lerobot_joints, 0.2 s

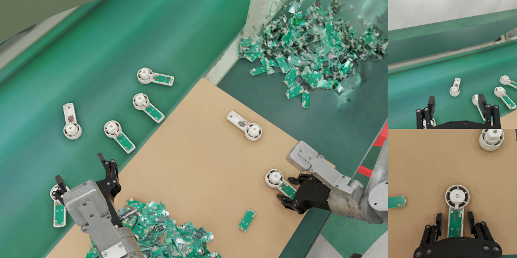R joints 58 36 -134 -126 88 -25 -76, 212 -96 21, 54 12 -84, 22 -98 -1, 42. L joints 20 14 1 -120 -11 23 -4, 467 219 215, 96 -15 -24, -16 -99 -2, 71. Camera 219 182 804, 29 -25 -92, -65 -76 0
{"right_j1.pos": 57.5, "right_j2.pos": 36.3, "right_j3.pos": -134.0, "right_j4.pos": -126.0, "right_j5.pos": 87.6, "right_j6.pos": -24.8, "right_j7.pos": -75.8, "right_grip.pos": 59, "left_j1.pos": 19.6, "left_j2.pos": 13.5, "left_j3.pos": 0.6, "left_j4.pos": -120.1, "left_j5.pos": -11.4, "left_j6.pos": 23.0, "left_j7.pos": -3.6, "left_grip.pos": 100}

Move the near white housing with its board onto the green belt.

{"right_j1.pos": 52.6, "right_j2.pos": 38.6, "right_j3.pos": -131.2, "right_j4.pos": -125.1, "right_j5.pos": 82.3, "right_j6.pos": -22.1, "right_j7.pos": -76.3, "right_grip.pos": 21, "left_j1.pos": 19.6, "left_j2.pos": 13.5, "left_j3.pos": 0.6, "left_j4.pos": -120.1, "left_j5.pos": -11.4, "left_j6.pos": 23.0, "left_j7.pos": -3.6, "left_grip.pos": 100}
